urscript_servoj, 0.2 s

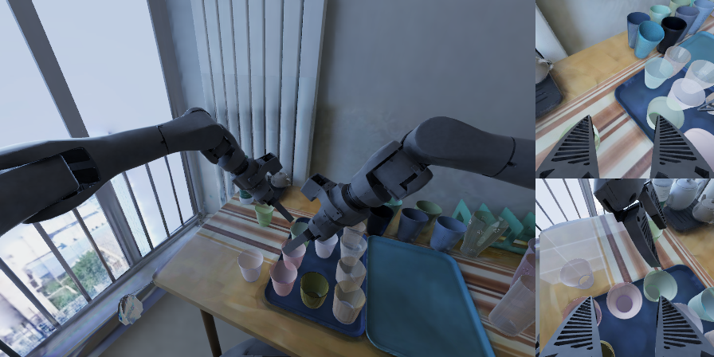R joints 1 -65 -72 -131 116 -59 -38, 329 -61 127, 37 37 -85, 72 -70 1, 104. L joints -6 38 76 -91 -62 59 -21, 476 -17 115, 27 -50 -82, -88 -48 0, 105. Base. Camera -118 26 580, 87 1 -50, 0 -100 0
servoj([0.0208, -1.1401, -1.2629, -2.2889, 2.0183, -1.0243, -0.6570]) # right
rq_move(35) # right
servoj([-0.0980, 0.6664, 1.3283, -1.5830, -1.0762, 1.0215, -0.3675]) # left
rq_move(33) # left
set_base([0.000, 0.000, 0.0000])

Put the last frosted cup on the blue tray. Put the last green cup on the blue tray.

servoj([0.0154, -1.0185, -1.2735, -2.2685, 1.9491, -1.0309, -0.6195]) # right
rq_move(32) # right
servoj([-0.1048, 0.6748, 1.3282, -1.5186, -1.0635, 1.0088, -0.3796]) # left
set_base([0.000, 0.000, 0.0007])
